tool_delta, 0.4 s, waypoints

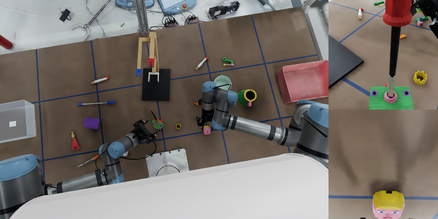R 268 1296 114, 8 71 -70, 99 0 12, 60. L -80 1218 116, 55 70 45, 63 0 -78, 82. Camera 1347, -1 98 18, 100 1 0

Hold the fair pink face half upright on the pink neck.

R502500534500500500501 L500500500500500500499
